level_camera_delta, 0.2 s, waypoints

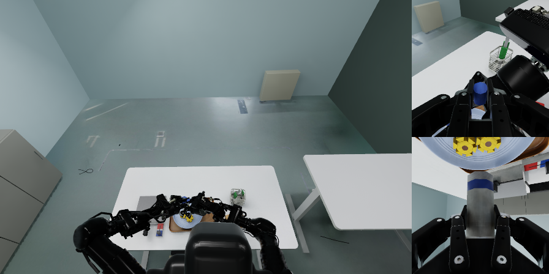R -147 1074 465, -73 55 40, -48 -1 -88, 41. L -114 976 444, 73 42 54, 60 0 -80, 20. Camera 1239, -1 72 69, 100 2 0

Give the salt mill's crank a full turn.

R500500500500500500479 L506501524500500500491
